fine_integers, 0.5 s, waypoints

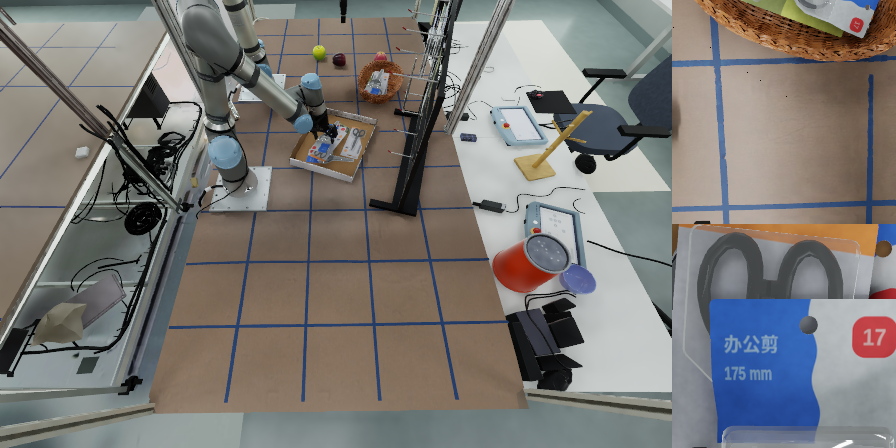R 372 -101 30, 12 -4 -99, -89 44 -12, 88. L 469 371 354, 0 0 -100, 0 -100 0, 87. Camera 433 -1113 997, -1 48 -87, 100 -1 -1
37179,-10117,3035,-16178,25975,-1519,8780,46885,37072,35368,31368,-2,-13,8748

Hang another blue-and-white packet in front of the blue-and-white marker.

37164,-10107,3501,-16207,26007,-1633,4126,46902,37124,35410,31367,-9,-17,8745
